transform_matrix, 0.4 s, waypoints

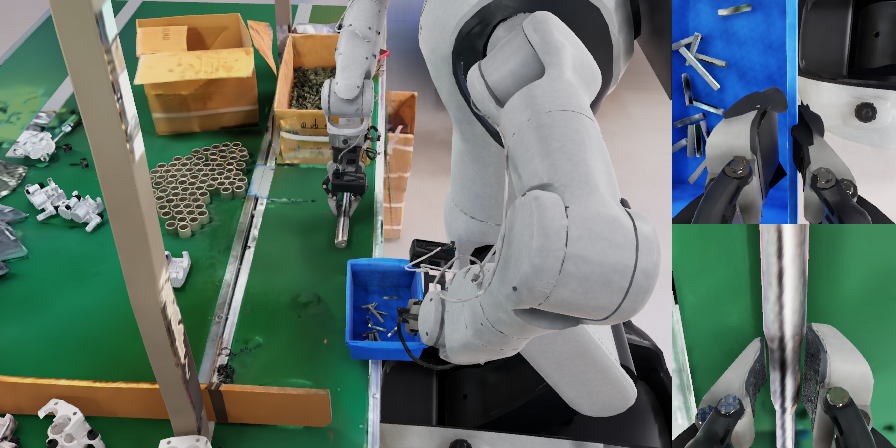R 263 -101 19, -2 42 -91, 100 5 0, 21. L 93 220 72, 18 -66 -73, -98 -10 -15, 2. Camera 138 959 911, 10 -75 -65, -99 -13 0
right matrix: -0.043 0.999 -0.022 0.263 0.905 0.048 0.422 -0.101 0.423 -0.002 -0.906 0.019; gripper: 0.021
left matrix: -0.027 -0.984 0.177 0.093 -0.748 -0.098 -0.657 0.220 0.663 -0.150 -0.733 0.072; gripper: 0.002

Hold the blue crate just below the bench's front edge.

right matrix: -0.044 0.999 -0.023 0.263 0.905 0.050 0.422 -0.101 0.423 -0.003 -0.906 0.019; gripper: 0.000
left matrix: -0.035 -0.977 0.209 0.162 -0.738 -0.116 -0.665 0.225 0.674 -0.177 -0.717 0.069; gripper: 0.000
